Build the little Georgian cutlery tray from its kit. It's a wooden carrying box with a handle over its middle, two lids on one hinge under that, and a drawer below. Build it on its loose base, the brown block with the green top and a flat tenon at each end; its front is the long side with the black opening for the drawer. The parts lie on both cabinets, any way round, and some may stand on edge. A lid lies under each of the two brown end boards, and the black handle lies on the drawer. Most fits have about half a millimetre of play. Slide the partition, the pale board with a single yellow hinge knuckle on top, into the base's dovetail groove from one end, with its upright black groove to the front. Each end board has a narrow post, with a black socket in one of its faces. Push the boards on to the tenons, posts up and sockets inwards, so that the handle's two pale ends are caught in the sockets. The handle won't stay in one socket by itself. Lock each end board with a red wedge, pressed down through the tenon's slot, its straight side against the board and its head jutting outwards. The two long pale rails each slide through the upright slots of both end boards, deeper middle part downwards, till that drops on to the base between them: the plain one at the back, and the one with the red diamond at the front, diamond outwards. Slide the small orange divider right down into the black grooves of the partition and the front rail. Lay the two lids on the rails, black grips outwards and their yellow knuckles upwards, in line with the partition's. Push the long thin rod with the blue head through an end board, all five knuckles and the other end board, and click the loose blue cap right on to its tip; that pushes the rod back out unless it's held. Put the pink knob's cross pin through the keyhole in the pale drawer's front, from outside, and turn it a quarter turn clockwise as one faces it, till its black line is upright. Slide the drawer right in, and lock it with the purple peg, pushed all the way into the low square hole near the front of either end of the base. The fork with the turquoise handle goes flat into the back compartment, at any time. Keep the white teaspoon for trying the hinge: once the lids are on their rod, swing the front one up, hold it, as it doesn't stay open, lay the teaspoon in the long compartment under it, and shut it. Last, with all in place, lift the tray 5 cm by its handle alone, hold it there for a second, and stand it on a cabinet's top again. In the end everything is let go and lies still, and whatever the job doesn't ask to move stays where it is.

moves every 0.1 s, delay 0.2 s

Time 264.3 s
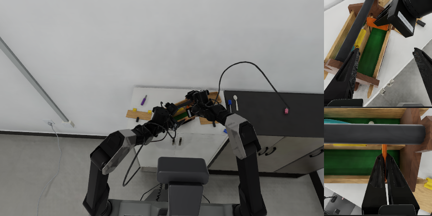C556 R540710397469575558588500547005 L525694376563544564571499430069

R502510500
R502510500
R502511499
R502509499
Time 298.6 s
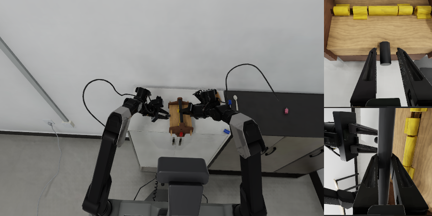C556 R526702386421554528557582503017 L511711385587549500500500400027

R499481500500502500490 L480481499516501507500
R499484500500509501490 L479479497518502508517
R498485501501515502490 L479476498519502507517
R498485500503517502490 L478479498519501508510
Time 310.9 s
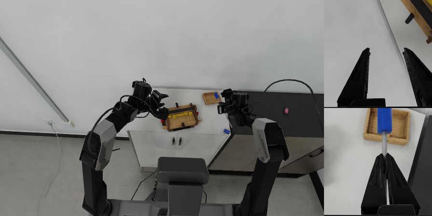C556 R582704403479559578595494530006 L507672384565552556463586463043

R466479490505486500495
R465479489505485500495
R468481490505487499495
R467482490505487499495
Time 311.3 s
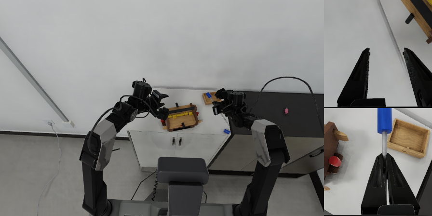C556 R570698400466556575588491547006 L507672385565552556464586463043

R464483489505485499495
R468485490504486500495
R467486489504486500495
R465487488504485499495
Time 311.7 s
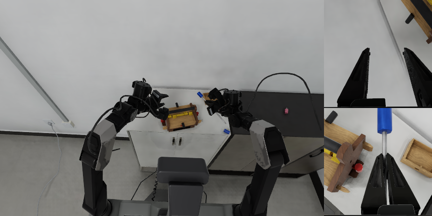C556 R558692397453552571577486562006 L507672385565552556464586463043

R468489489503487499495
R467490490504487499495
R464491489504485499495
R468494489503487500495
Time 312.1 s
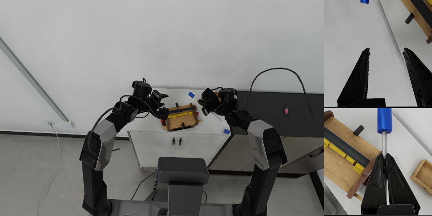C556 R548687393442549565565481573006 L507672385565552556464586463043

R469494490503487500495
R469494490503486499495
R469494490503487499495
R480498493502492500495
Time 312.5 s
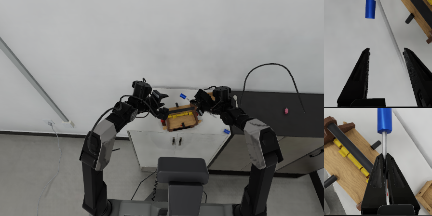C556 R537684390431547556551476583006 L507672385565552556464586463043

R483499494501494500495
R484499494501494499495
R482497493502493499495
R485498494501494500495
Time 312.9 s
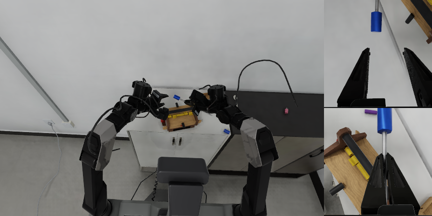C556 R530682388426546550542473587006 L507672385565552556464586463043

R487499495501495500495
R489499496501495500495
R489499495500495500495
R489499495500496500495
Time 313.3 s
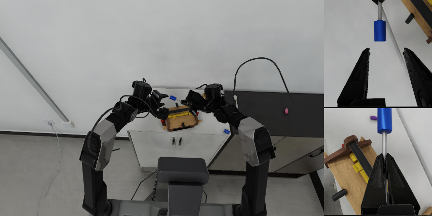C556 R525681387423545546536471589006 L507672385565552556464586463043

R489499495501496500495
R491500496501497500495
R495500497
R496501498
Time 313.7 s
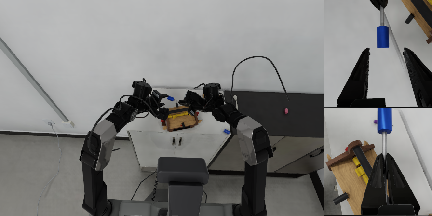C556 R523680386421545543532470590006 L507672385565552556464586463043

R497500498
R497500498
R497500497
R497500498
R498501498
hold
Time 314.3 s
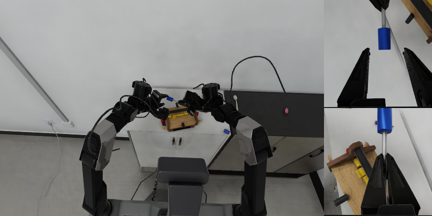C556 R522680386421544542531469590006 L507672385565552556464586463043

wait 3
L501503501499500499500
L501505503
L506506506
L509509508500500499500
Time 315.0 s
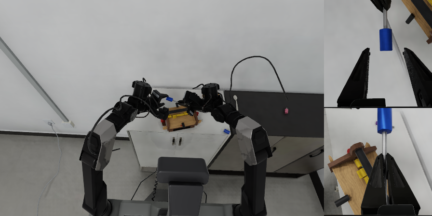C556 R522680386421544542531470590006 L507672385565551556464586463043

L510509508
L507505504
L506504503
L505503504
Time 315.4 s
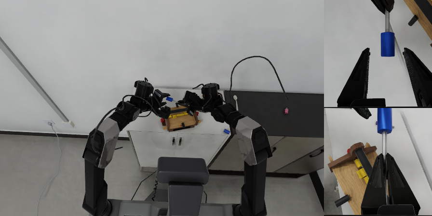C556 R522680386421544542531470590006 L510674387566550556465586463043

L506505504
L507505504
L507505504
L505503503
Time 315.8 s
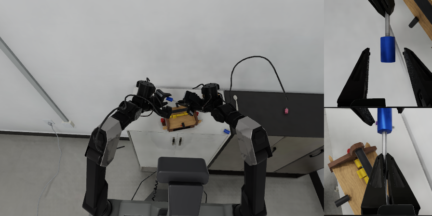C556 R521680386421544542531470590006 L511675389566550556465586463043

L503502502500500500460
L502500501500500500460
L501500500500500500470
L502500500500501500483
